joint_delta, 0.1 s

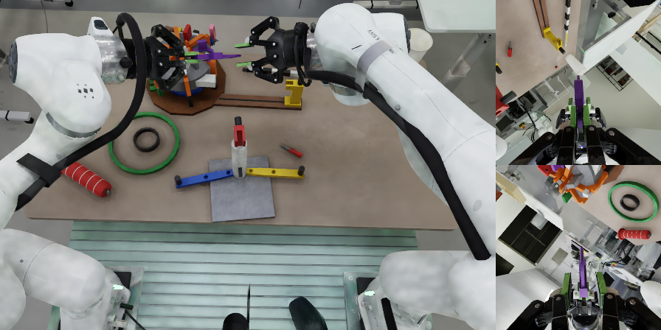R joints 1 -21 29 -129 83 135 45, 449 15 355, 23 86 -46, -78 -12 -61, 31. L joints -18 -42 -8 -146 -65 146 -61, 421 122 373, 47 -73 -49, 79 11 60, 10. Camera -150 0 1036, 44 0 -90, 2 -100 1

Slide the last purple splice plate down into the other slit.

R500500500500499499500501 L505509503511512489496490
